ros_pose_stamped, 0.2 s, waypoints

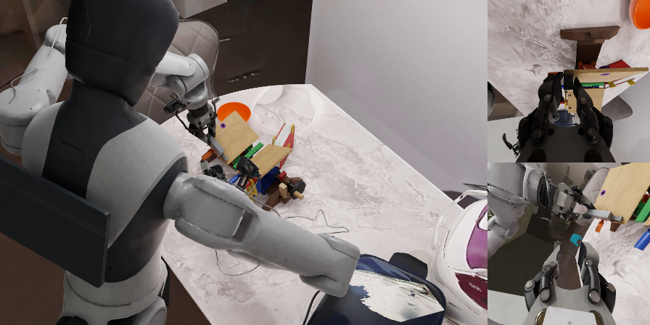R 330 -10 188, 62 78 5, 43 -28 -86, 33. L 460 73 153, 13 -14 -98, 95 -25 16, 17. Camera -613 -669 1398, 60 35 -72, 50 -87 0
right_pose: {position: {x: 0.3299, y: -0.0097, z: 0.1882}, orientation: {x: -0.687, y: 0.047, z: -0.413, w: 0.596}}
right_gripper: {position: 0.0335}
left_pose: {position: {x: 0.4602, y: 0.0729, z: 0.1535}, orientation: {x: 0.791, y: 0.605, z: 0.011, w: 0.096}}
left_gripper: {position: 0.0166}

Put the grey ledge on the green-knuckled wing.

right_pose: {position: {x: 0.3298, y: -0.0095, z: 0.1885}, orientation: {x: -0.687, y: 0.047, z: -0.414, w: 0.596}}
right_gripper: {position: 0.0336}
left_pose: {position: {x: 0.4605, y: 0.0700, z: 0.1497}, orientation: {x: 0.791, y: 0.605, z: 0.013, w: 0.094}}
left_gripper: {position: 0.0000}
